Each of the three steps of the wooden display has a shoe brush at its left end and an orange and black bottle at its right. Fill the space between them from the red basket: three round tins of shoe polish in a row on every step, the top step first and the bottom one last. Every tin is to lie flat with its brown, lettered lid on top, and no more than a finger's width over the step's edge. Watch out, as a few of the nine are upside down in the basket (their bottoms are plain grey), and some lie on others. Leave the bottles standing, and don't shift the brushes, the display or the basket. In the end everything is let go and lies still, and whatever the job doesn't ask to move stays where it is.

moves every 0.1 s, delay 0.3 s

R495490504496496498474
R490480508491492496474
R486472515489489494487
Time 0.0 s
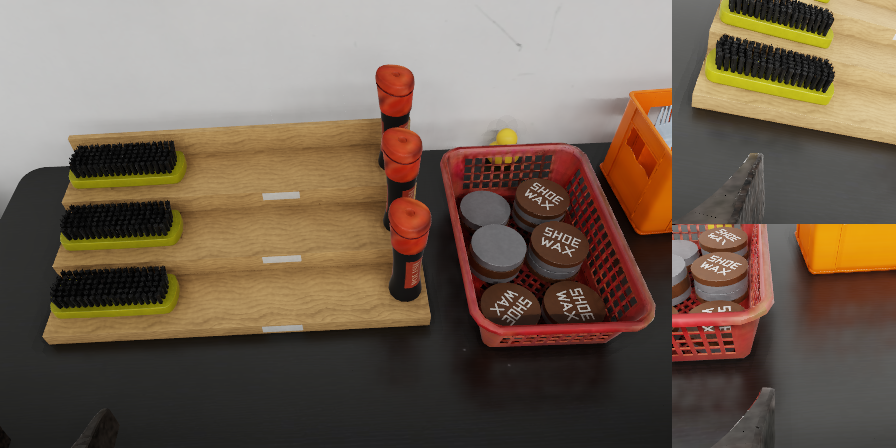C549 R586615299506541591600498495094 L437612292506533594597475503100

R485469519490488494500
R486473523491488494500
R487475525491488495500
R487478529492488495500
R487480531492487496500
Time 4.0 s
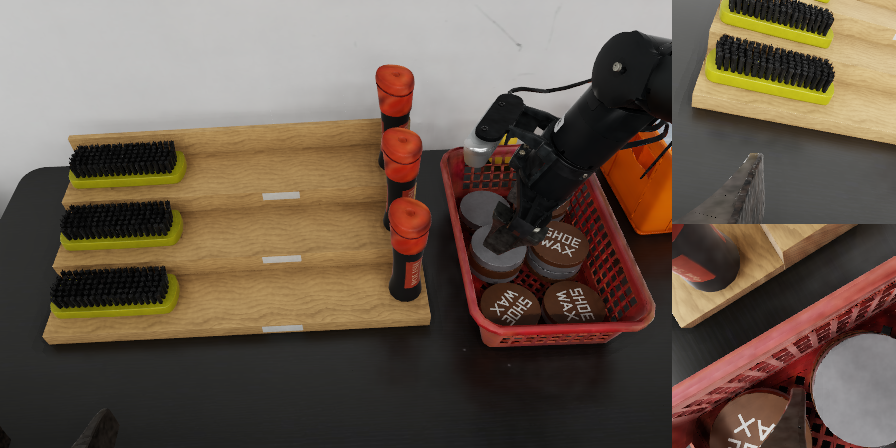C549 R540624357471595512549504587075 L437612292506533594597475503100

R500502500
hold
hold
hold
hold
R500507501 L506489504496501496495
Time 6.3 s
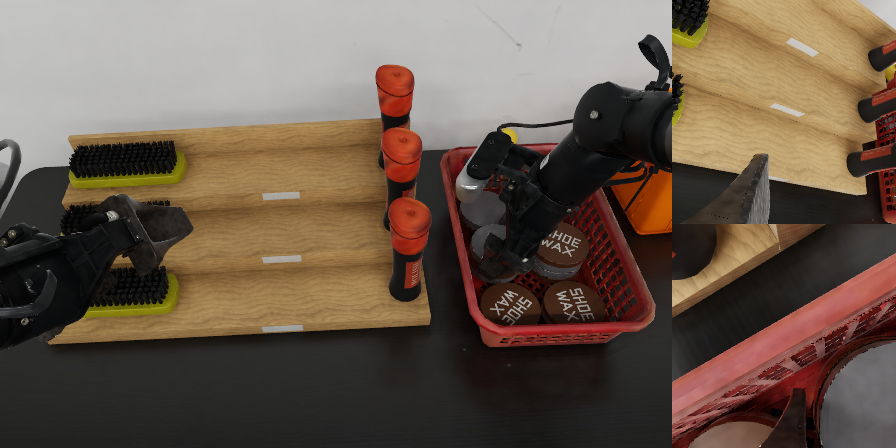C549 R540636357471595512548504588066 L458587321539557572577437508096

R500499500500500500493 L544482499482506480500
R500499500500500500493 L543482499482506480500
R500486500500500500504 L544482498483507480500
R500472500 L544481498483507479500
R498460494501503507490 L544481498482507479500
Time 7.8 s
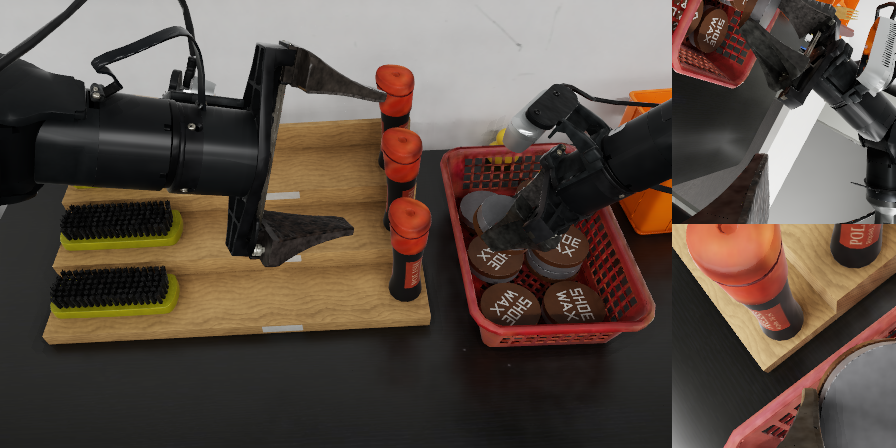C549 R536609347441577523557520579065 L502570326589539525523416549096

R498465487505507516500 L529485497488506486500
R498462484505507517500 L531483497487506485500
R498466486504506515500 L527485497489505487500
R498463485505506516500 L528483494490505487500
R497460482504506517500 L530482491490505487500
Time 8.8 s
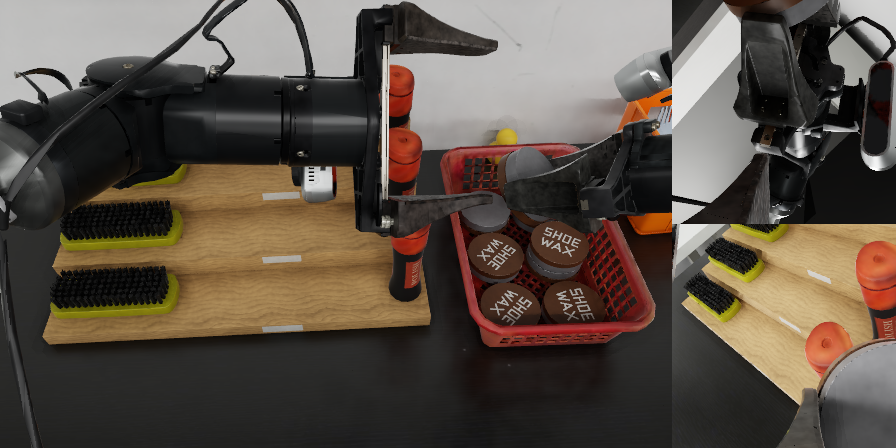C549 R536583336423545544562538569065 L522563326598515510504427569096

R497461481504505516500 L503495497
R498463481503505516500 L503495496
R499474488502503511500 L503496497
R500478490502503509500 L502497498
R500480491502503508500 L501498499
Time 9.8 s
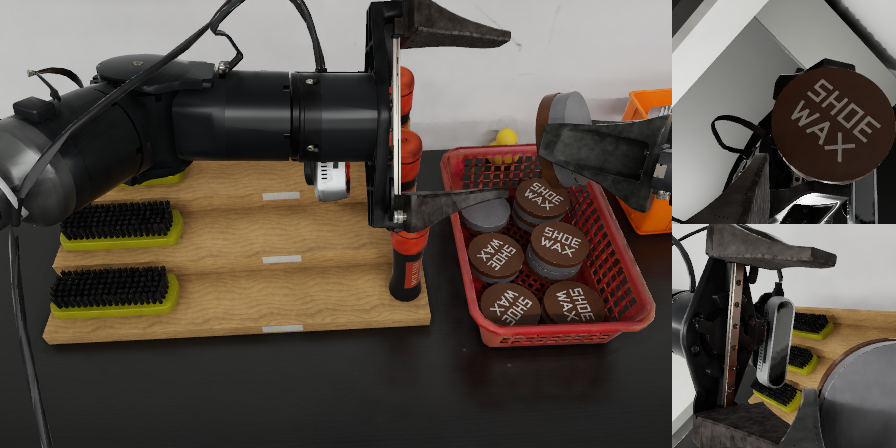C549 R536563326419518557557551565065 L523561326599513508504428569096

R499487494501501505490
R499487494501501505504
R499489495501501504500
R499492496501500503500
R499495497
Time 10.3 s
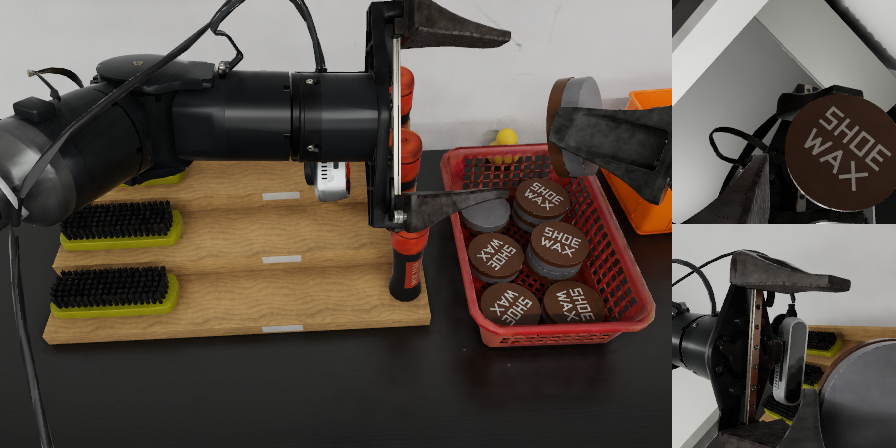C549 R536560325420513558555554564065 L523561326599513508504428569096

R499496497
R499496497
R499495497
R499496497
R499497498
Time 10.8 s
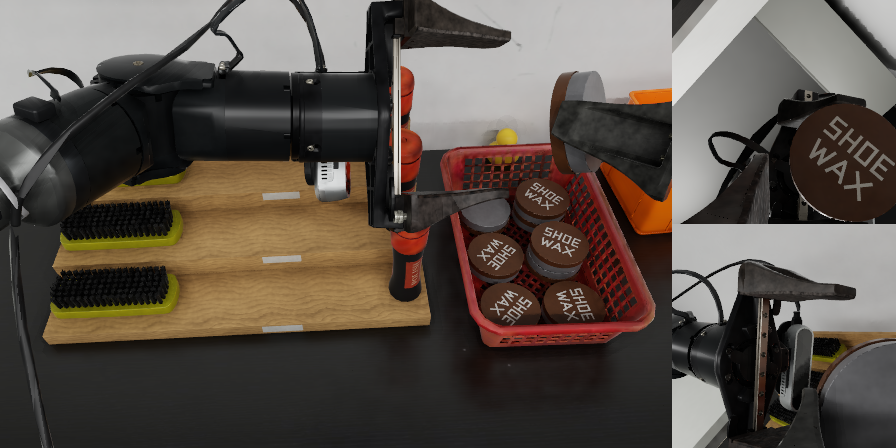C549 R536559325420512559555555563065 L523561326599513508504428569096

R499498498
hold
hold
hold
hold
hold
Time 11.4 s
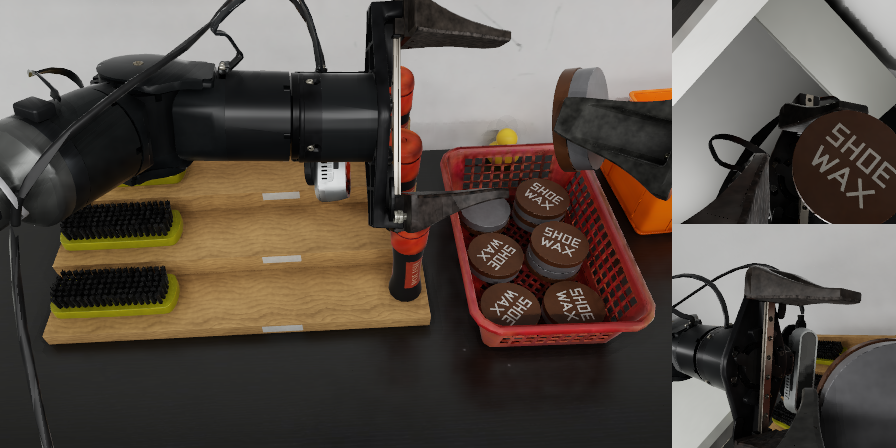C549 R536558324420511559554555564065 L523561326599513508504428569096

hold
L507500499500500500493
L513500498500500500493
L518500498
L518500500
L512501502
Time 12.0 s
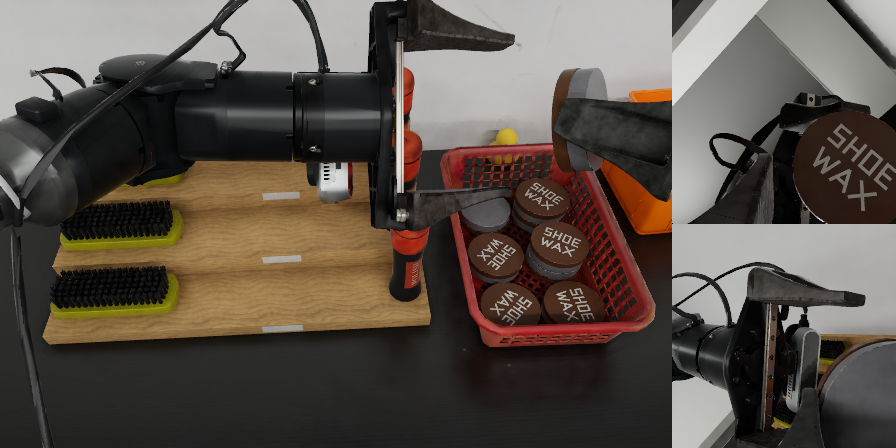C549 R536558324420511559554555564065 L525561324599513506505428569090

R500500500500500500490 L509500502
R500500500500500500504 L508498501
L508497501
L506498501
R500500500500500500490 L506499501
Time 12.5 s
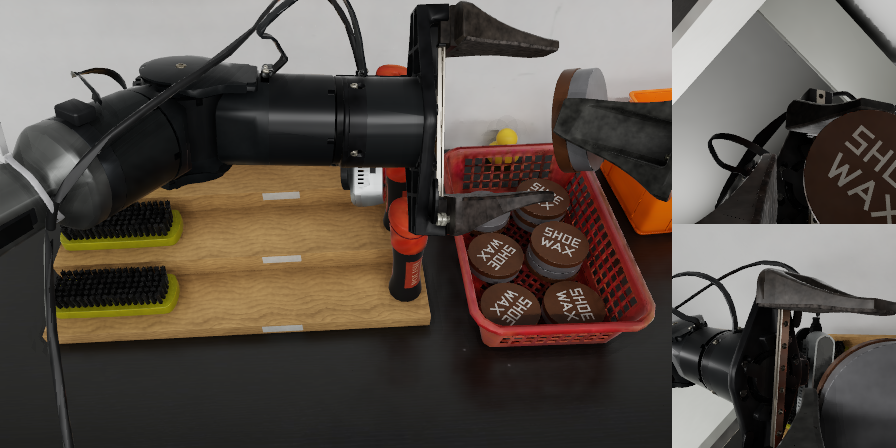C549 R536558324420511559554555564065 L531560323599513506505428569090

L506499501
R500500500500500500504 L507498501
L505499502
L502501503
L500502504
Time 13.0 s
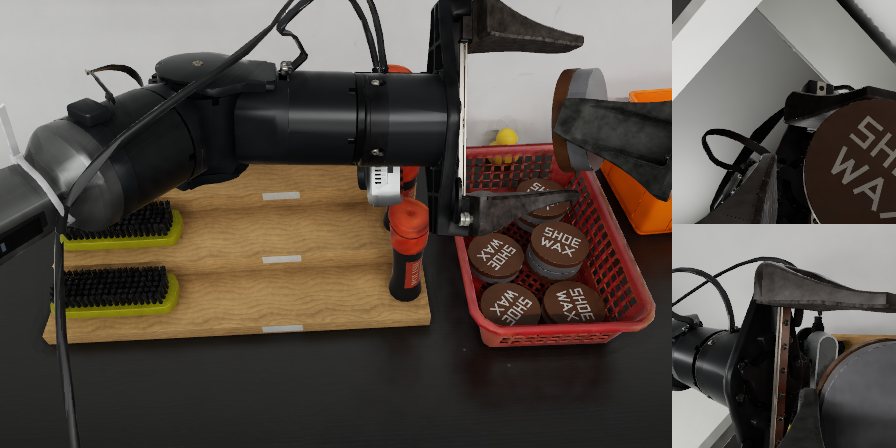C549 R536558324420511559554555564065 L534558321599512506504428569090

L500503504
L500503504
L500503504
L500503503
L500502502
hold
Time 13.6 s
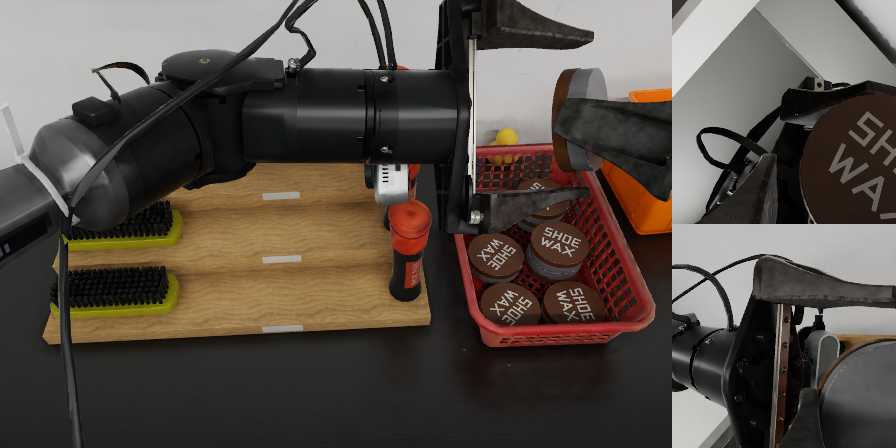C549 R536558324420511559554555564065 L534558322599512507504428570090

hold
hold
L500500500500500500491
L500500500500500500491
L500500500500500500495
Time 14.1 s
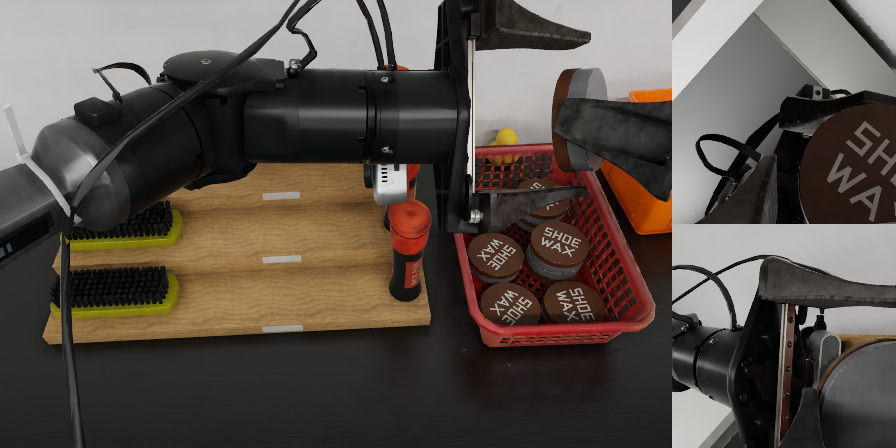C549 R536558324420511559554555564065 L534559322599513508504428569090

hold
hold
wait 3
L500500500500500500478
L500500500500500500478
L500500500500500500489
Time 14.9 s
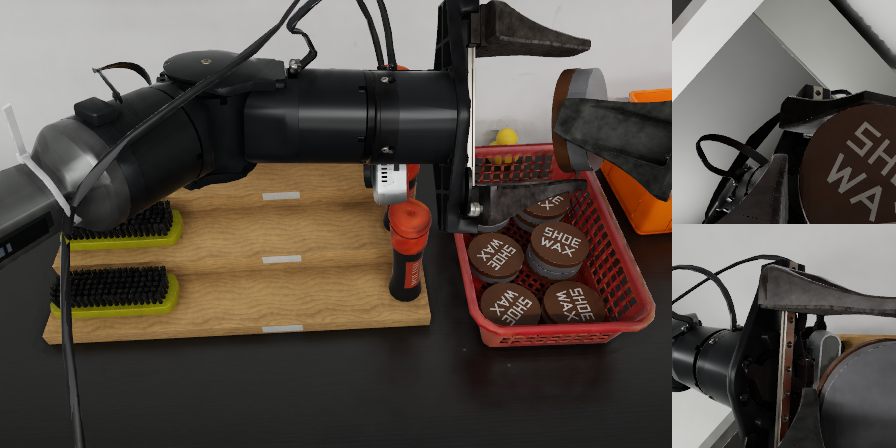C549 R536558324420511559554555564065 L534559322599513508504428569081

L499499501500499500493
L499499501500500500493
R500501500500500500490 L499499501500500500493
R500501500500500500504
hold
R500501500500500499522
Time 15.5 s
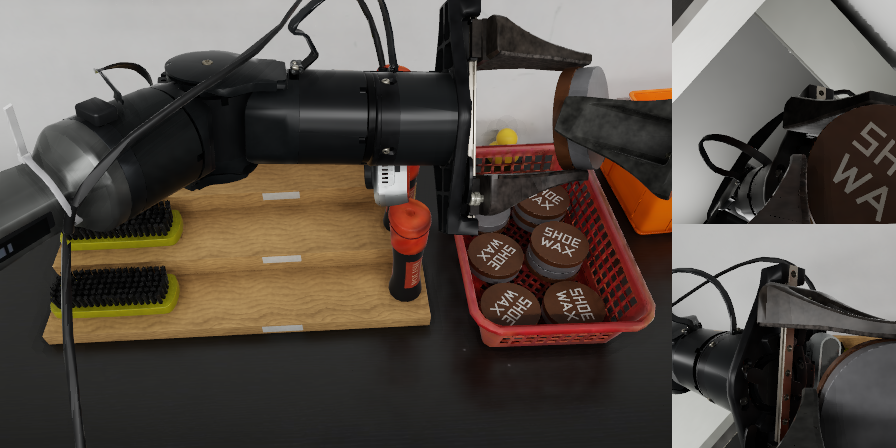C549 R536558324420510559554555564065 L534559322599513507504428569066

R500501500500500499522
R500501500500500500512
hold
hold
hold
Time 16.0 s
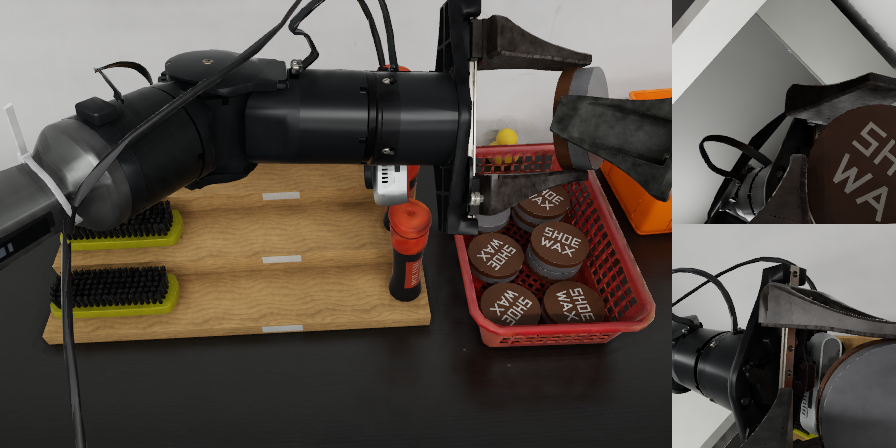C549 R536558324420510559554555564086 L534559322599513507505428569066

R510499497497502499500 L491504504501500500490
R519498493494504498500 L481509509502501501490
R522508496488507497488 L476513508508503506490
R520518501484509495488 L476515505514506510490
R517526506481511494494 L478517500517508513490
R516530510480513494500 L479516499519508514490
R515530514480514494500 L479515499519508514490
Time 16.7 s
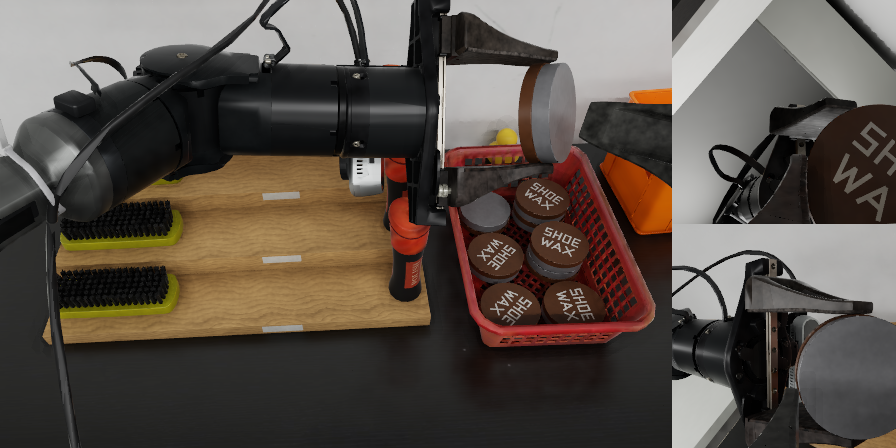C549 R541561322423519561558560555075 L528562325598518507509424565066

R513530516481514494500 L478515499520508514490
R512531517481515494500 L477514499520509513490
R511533518480515494500 L477513499520509513490
R511533519480515494500 L477512499521508513490
R510532519481515493500 L477513500521508514490
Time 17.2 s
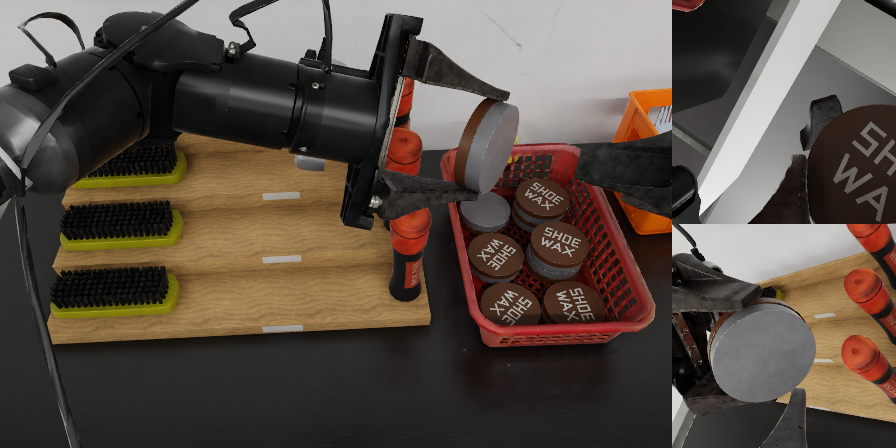C549 R544575324436546561571566525075 L518570326593538503533415540066

R509532520481515493500 L477512501521508514504
R508530520482515493500 L477512502521508513490
R507530520483515493500 L477512503521508513493
R505530519483515493500 L477512504521509513493
R504531518482514493500 L478514506520508514493
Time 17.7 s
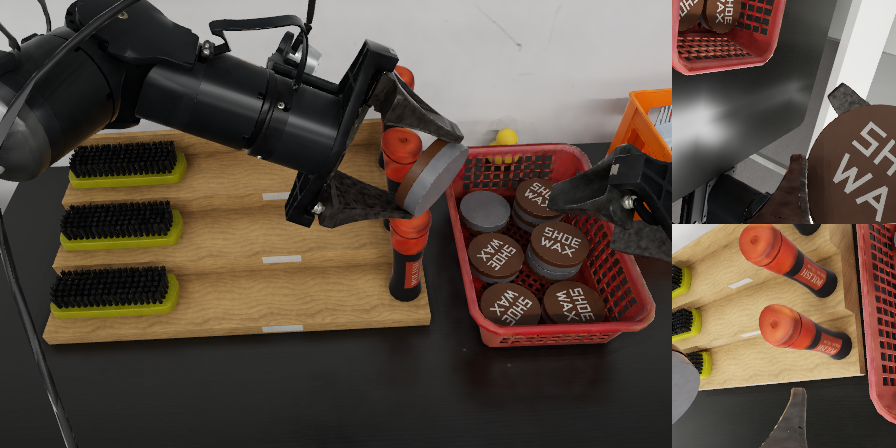C549 R547591329452571552580560492075 L510577328584554505553416514066

R503531517481513493500 L478515507520508514490
R502532516481513493500 L478515510521508514490
R500532516481513493500 L479515512521508514490
R499532515481513493500 L480516516521507513490
R498532515481513493500 L481517519521507514490
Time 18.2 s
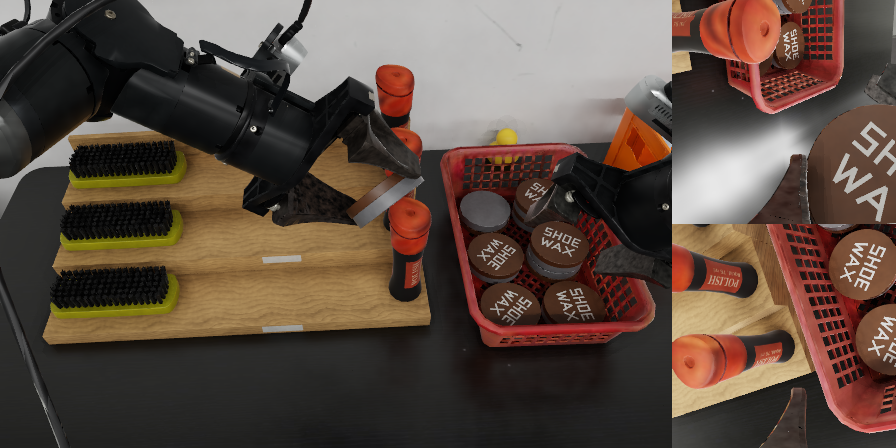C549 R547605334469588537581545462075 L501584330573568511569429486066

R496532513481512493500 L482517522521506514490
R495532512481512493500 L484518524520506514490
R495533509481512493500 L487519526520507514490
R495534507481512492500 L489521527519507514504
R497535505482512492500 L491521529519507515490
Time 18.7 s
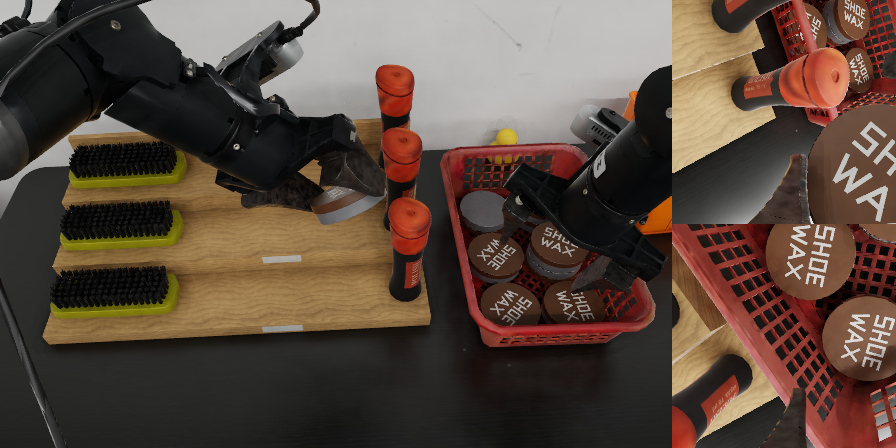C549 R545617338481597516577525442075 L495589337562575522577447464066

R499535503483511493500 L494520529519507515493
R501524502489508495500 L497513520514505510493
R502512503495504497500 L499510520513505509493
R501503504499502498500 L500509520513505509490
R501501504 L500509521513505509490
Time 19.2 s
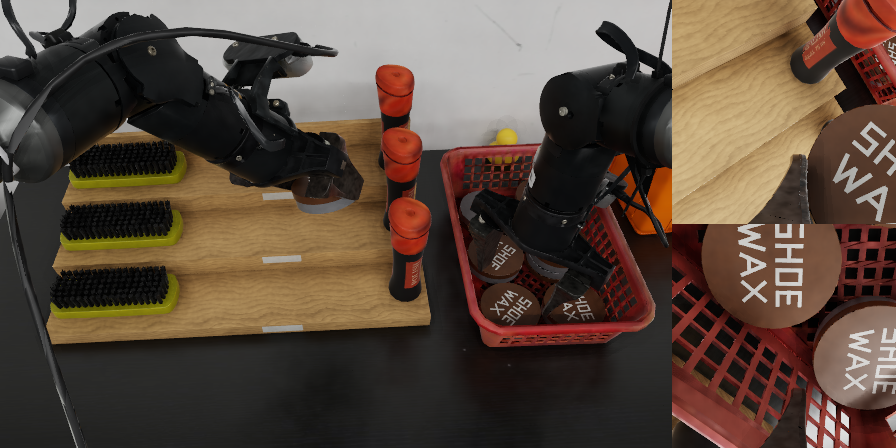C549 R544631339491599492569500428075 L491597348549579536580474446066

R501501504 L500505515510503506490
R502502504 L501502513509503505490
R502502503 L501501512508503505490
R501501502 L502502512508503505490
L502503512508502504490
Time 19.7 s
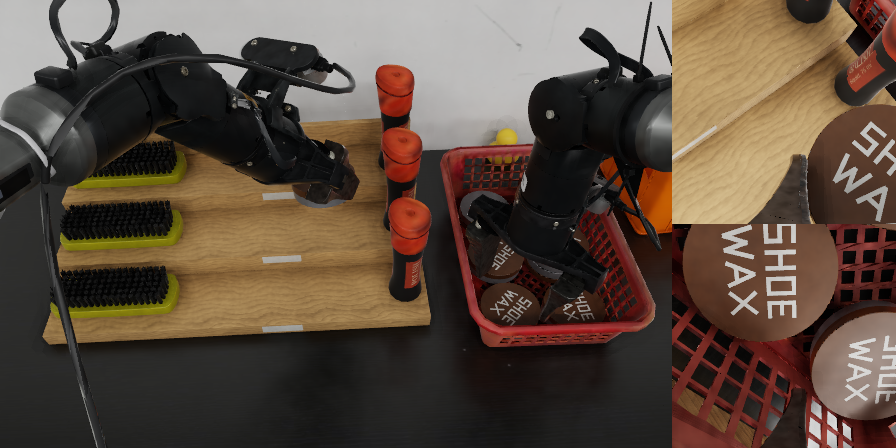C549 R544632339492599492569500427075 L490601353544579542580487441066

L502502512508502504490
L501502511508502504490
L501502510507503504504
L501501508505502503490
L502500505504502502493
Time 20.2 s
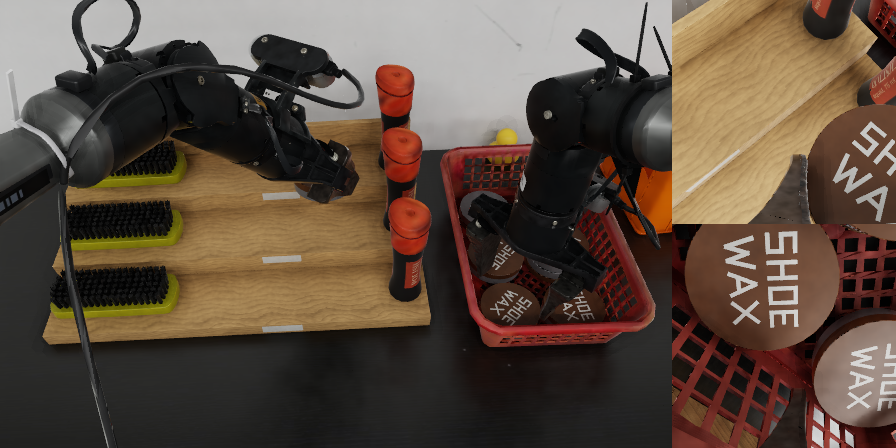C549 R544632340493599492568499427075 L490602357541578547578497438066

L502498503503501501493
L502497502503501500493
L502497502
L502497502
L502498502
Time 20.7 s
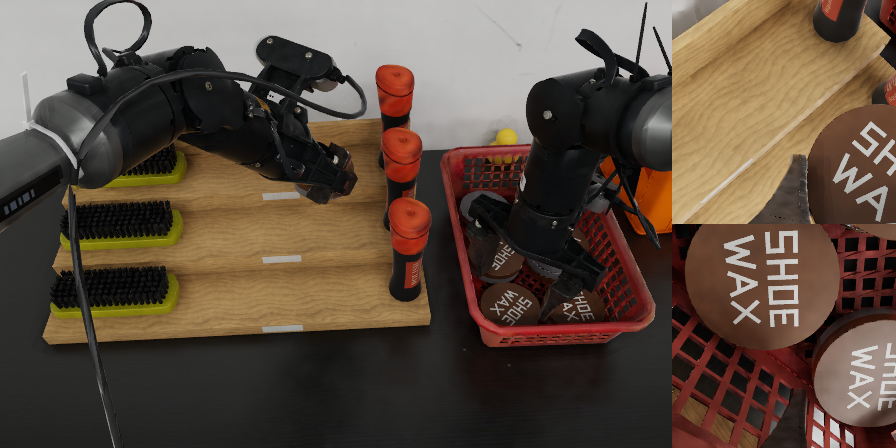C549 R544632340493599492568499427075 L490603359539578548577500437066

L502499501
hold
hold
hold
hold
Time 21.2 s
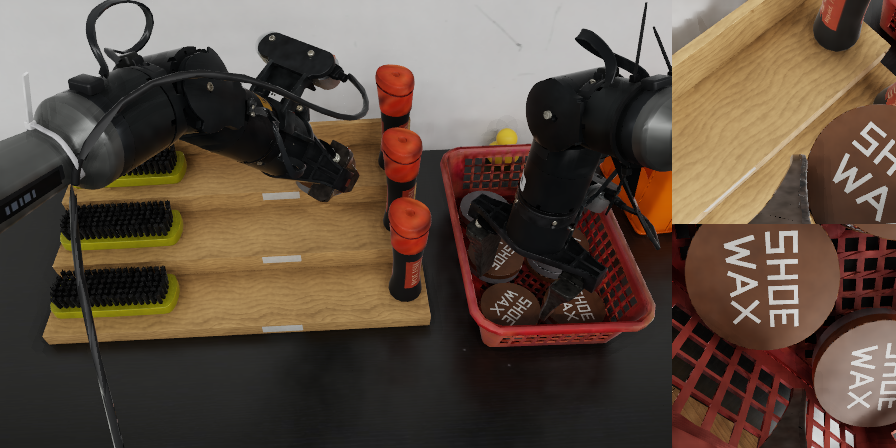C549 R544632340493599492568499427075 L490603359540577550577501436066

R502509500 L500505510
R504518499 L500510520500499501490
R503516499 L501514529
R502511499 L501516532
R502505500 L499517534
R502503500 L499518533499500499490
R502509499 L500518532
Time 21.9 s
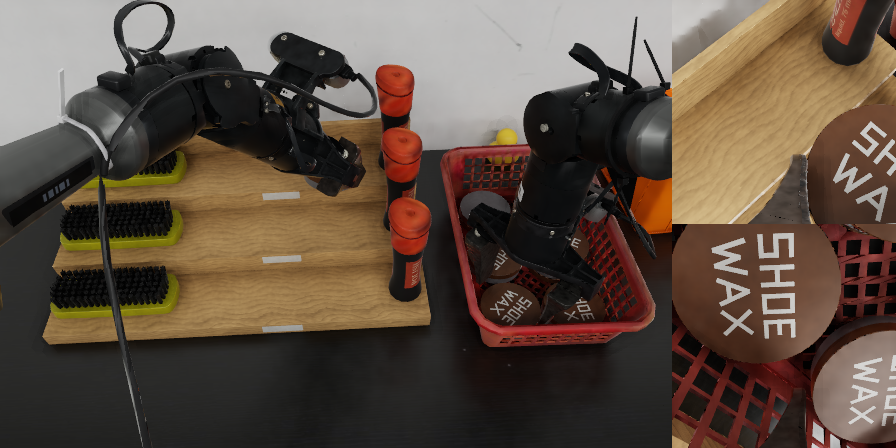C549 R544635339493599492568499427075 L492608368539577550576503436066

R502514499 L501519530
R502517500 L500518522498499499504
R501516500 L500517516498499500490
R500511500 L498514508499499500493
R500507499 L498512504499499499493
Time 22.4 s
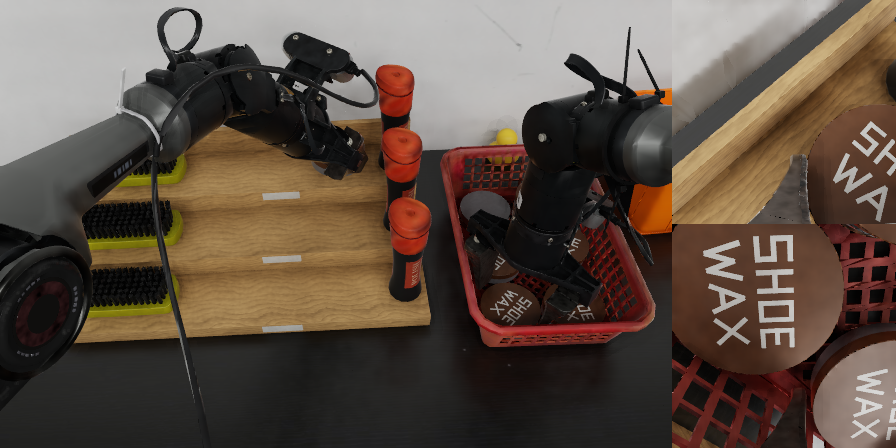C549 R544638339493599492568499427074 L493615380540577550576503435066

R500505499 L497507502499499499493
R499505499 L497504501
R499504499 L496503501
R500504499 L496503501
R500504499499500500484 L496503501
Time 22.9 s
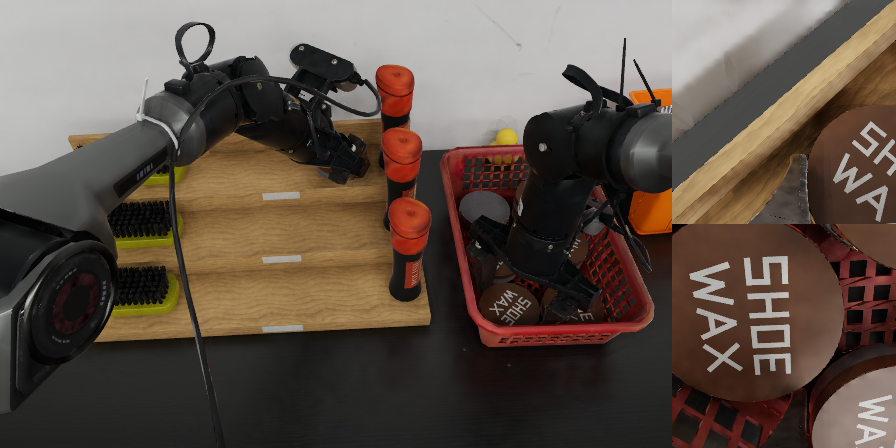C549 R545640339493599492568499426074 L494619381540577549576502435066

R499503499499500500484 L496502501
R499501499500500501492 L496501501
R500500500500500501493 L497501500
R500500500500500500493
hold
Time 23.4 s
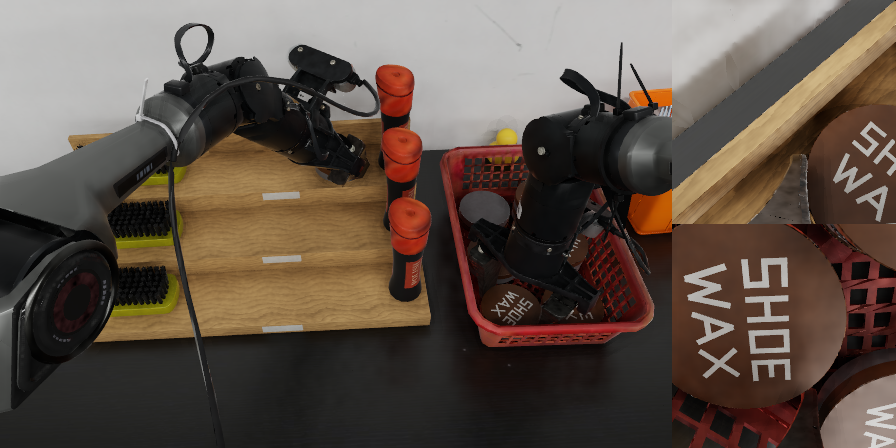C549 R545641339493599492568499427066 L493619382540577550577502436066

L500501499500501500514
L500501499500501500510
L500500499500500500505
hold
hold
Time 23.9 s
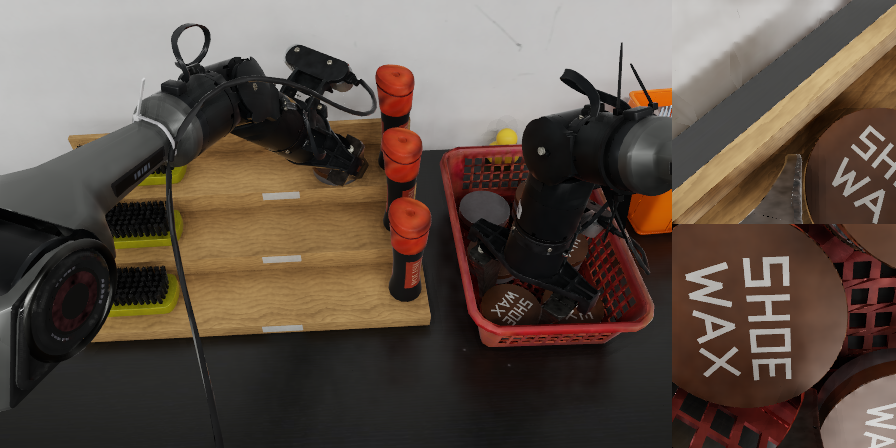C549 R545641339493599492568499427066 L493620382540577549577501436076

hold
L500488500
L500476500
R500486500 L492472491500499500507
R500472500 L485472482501499501507
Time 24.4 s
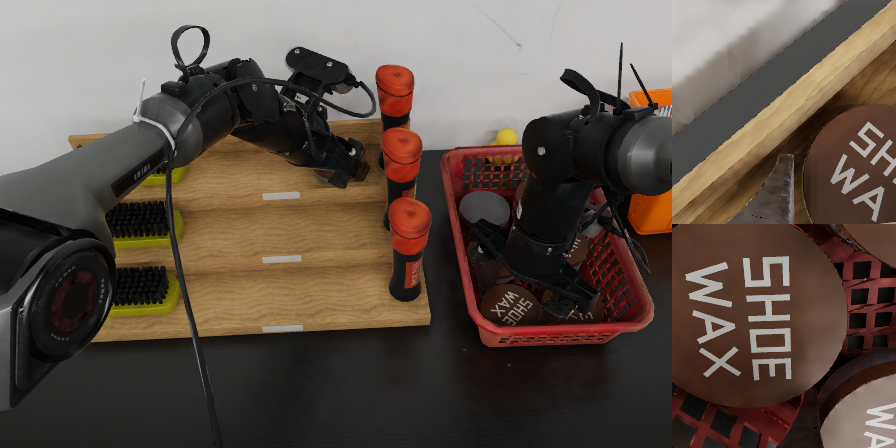C549 R545641339493599492568499427066 L493619381540578549577501436076

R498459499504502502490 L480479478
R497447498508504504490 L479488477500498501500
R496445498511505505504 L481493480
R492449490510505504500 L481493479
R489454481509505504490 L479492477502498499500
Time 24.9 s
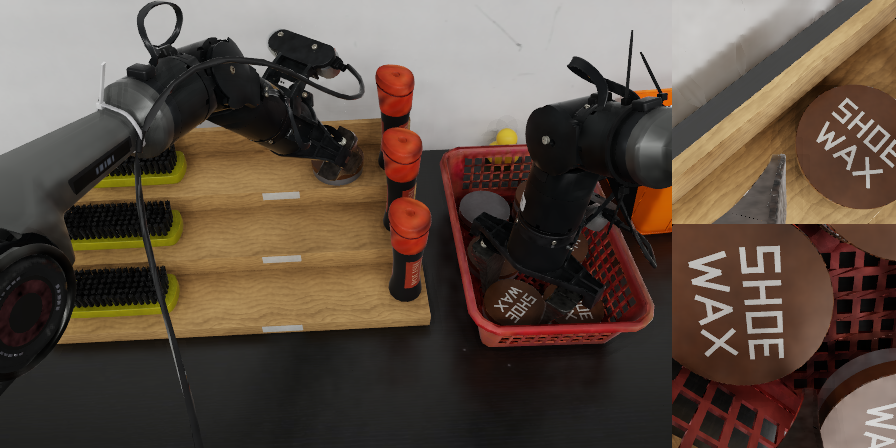C549 R545632339491600497567503426066 L487612374538578549578501438082

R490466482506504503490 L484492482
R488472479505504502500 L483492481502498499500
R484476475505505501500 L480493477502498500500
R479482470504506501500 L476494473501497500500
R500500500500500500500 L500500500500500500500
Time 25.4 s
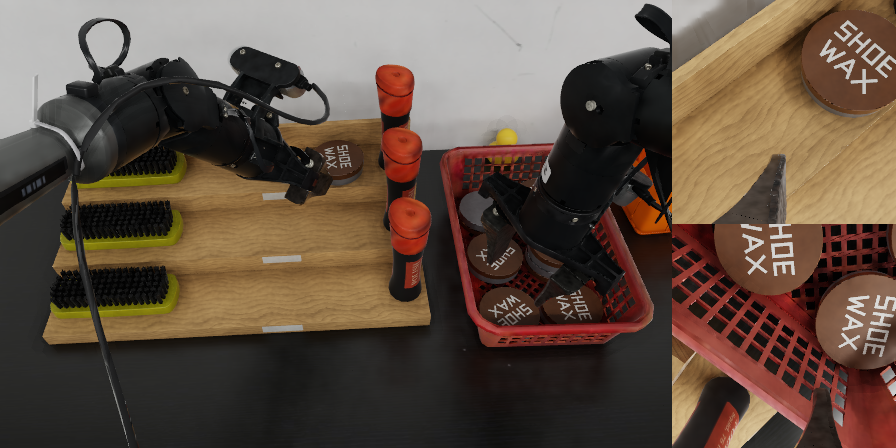C549 R541619334487599507562514423056 L480611366537578550580501439082

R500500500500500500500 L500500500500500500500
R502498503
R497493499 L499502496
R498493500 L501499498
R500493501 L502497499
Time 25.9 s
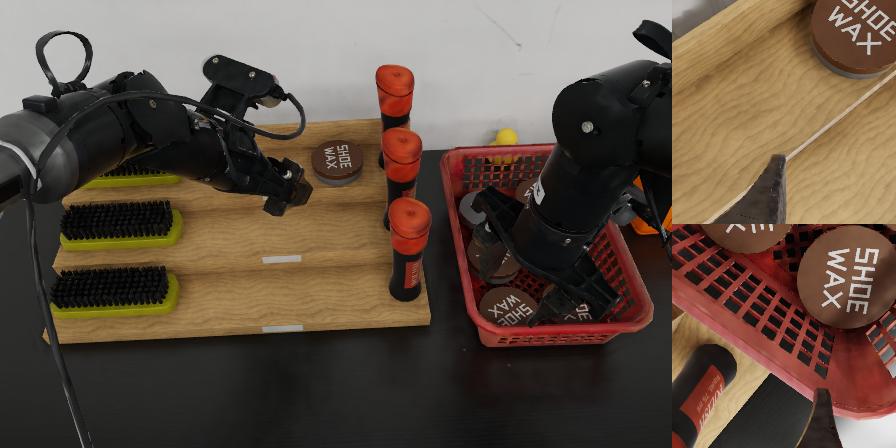C549 R538618328487599507560513421055 L476610361536578551581501441082

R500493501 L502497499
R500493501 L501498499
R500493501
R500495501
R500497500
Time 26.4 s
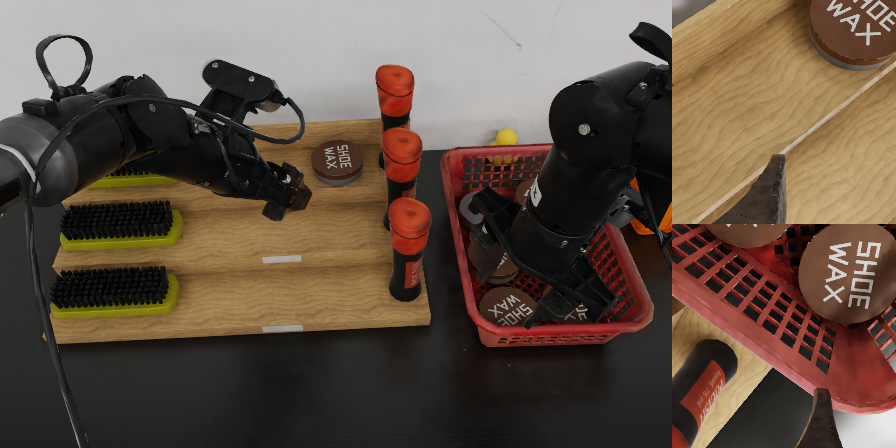C549 R538617328487599507560514421055 L476610361536578551581502441082

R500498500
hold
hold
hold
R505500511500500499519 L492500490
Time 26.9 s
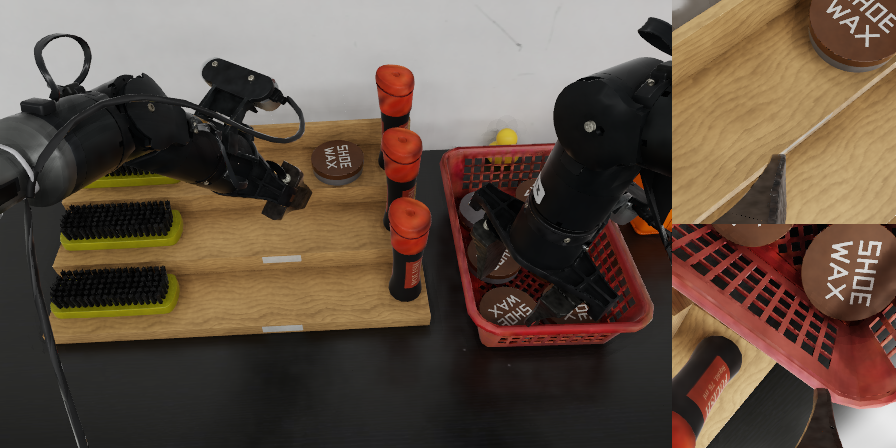C549 R537617328487599508560515421055 L476610361536578551581502441082

R511501521499499499519 L484499481
R515508528497498498509 L477498474500499500500
R519517528494497497500 L474497473
R515528519491496498500 L472496473501496499500
R511535511488496500500 L472496473501496499500
R506540502484497502500 L472496473501495499500
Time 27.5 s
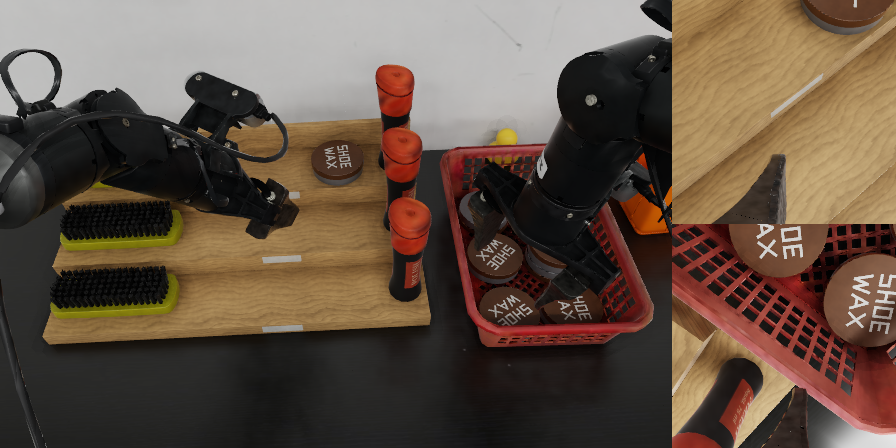C549 R541618338488599507561513422074 L469609351536579550580501441082

R502541497482497504500 L472496473501495499500
R500528496487498503500 L472497473501494499500
R500515496492499502500 L472497472500494499500
R499506498496499502500 L473498472500493499500
R500503499 L473498471500493499500
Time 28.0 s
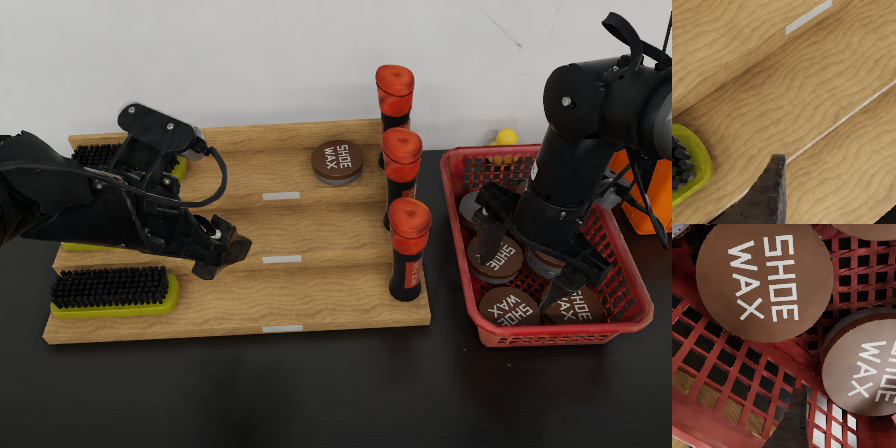C549 R544631339487599490564501423074 L459607340533578553584502445082

R500503498 L474498469499492499500
R500504498 L474498469499492499500
R500503498 L474499469499492499500
R500502499 L473500468498492500500
L482501478498495500500
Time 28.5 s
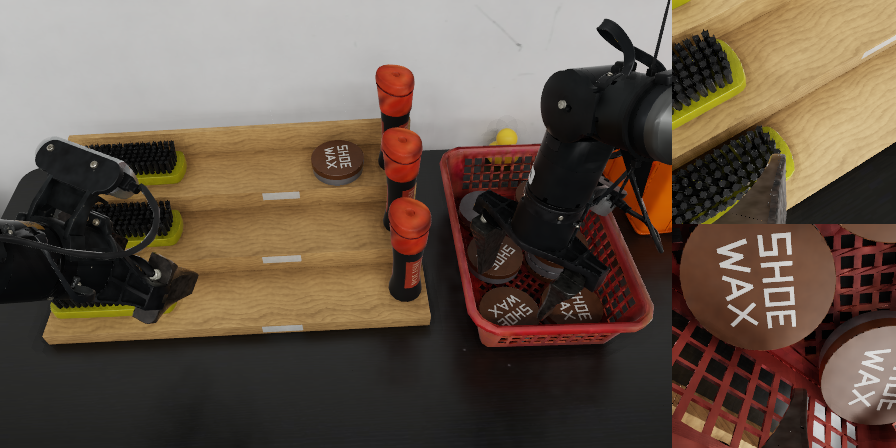C549 R544632339486598488565500424074 L448605327528577558589503454082

L485501480498497500500
L484501481
L484501480
L491501486
L494500489
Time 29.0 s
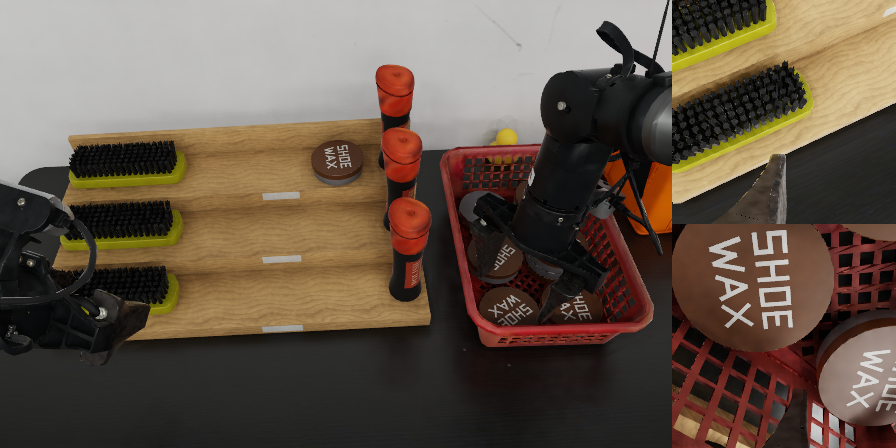C549 R544632339486598487565499424074 L440604317522577559592503462082

L494500490
L494501490
L496501491
L497501492
L497500492
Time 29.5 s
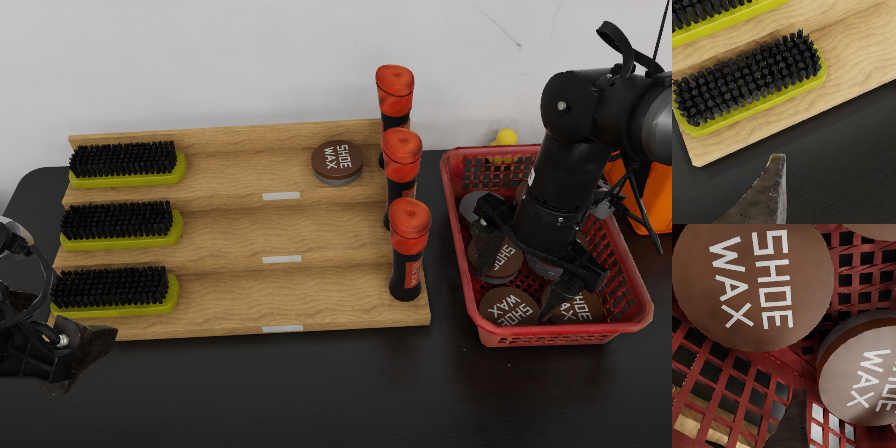C549 R544632339486598487565499424074 L435604312522578559592503462082

L496500492
L497500493
L499501495
L501501498
L502501499
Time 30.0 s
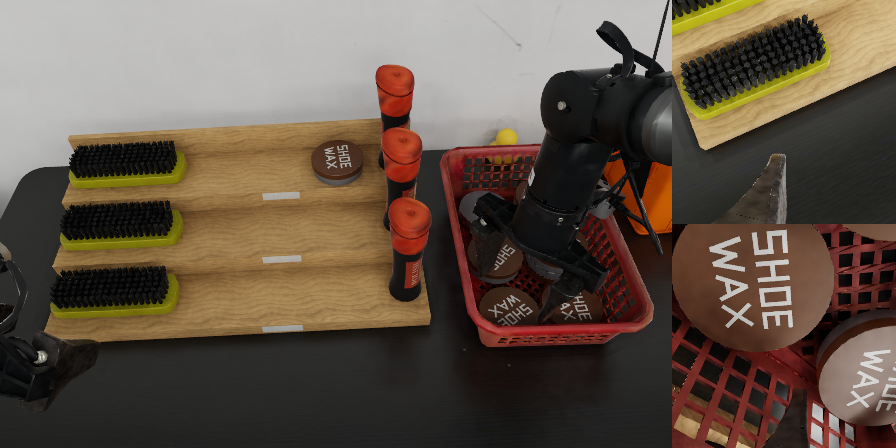C549 R544632339486598487565499424074 L433603309522578559592503462082

L502501499
L502501499
L502501499
L502500500
hold
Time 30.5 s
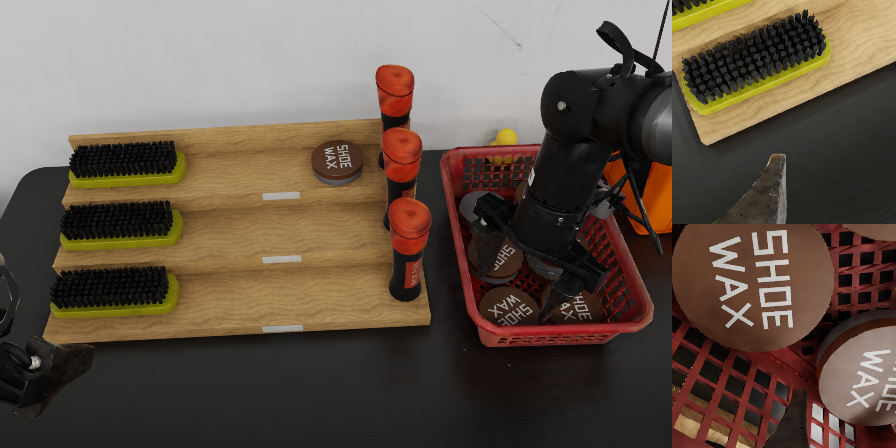C549 R544632339486598487565499424074 L433603308522578559592503461082

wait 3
R501509498500498499500
R502518496500495499500
R502516496501495499500
R501512497501497500500
R500506499
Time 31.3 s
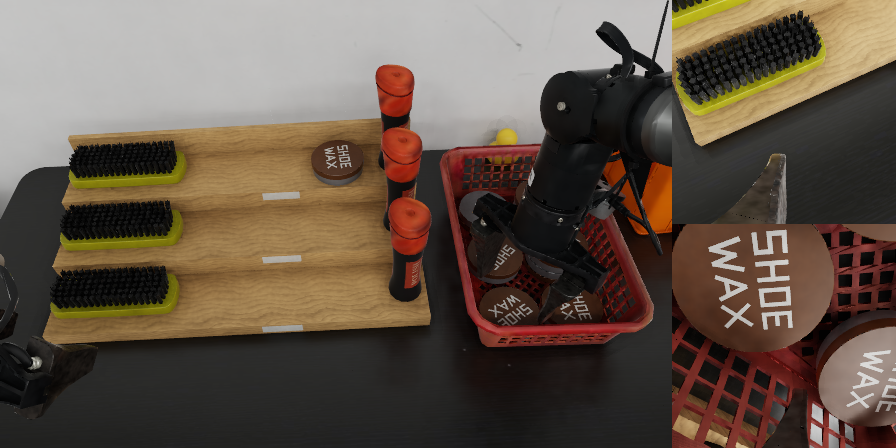C549 R544634338486598486566498425074 L433603308523577559592502461082

R500503500
R500509499
R500515499
R500517499
R500517500
